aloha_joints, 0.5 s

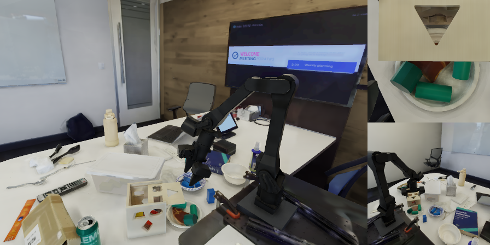R joints 11 90 41 -27 -16 -45, 266 101 195, 17 32 -93, 85 -53 -2, 86. Camera -179 566 636, 68 -65 -33, -68 -73 4
[0.198, 1.572, 0.713, -0.472, -0.277, -0.781, 1.00]

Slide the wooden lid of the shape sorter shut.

[0.247, 1.689, 0.744, -0.455, -0.192, -0.750, 1.00]
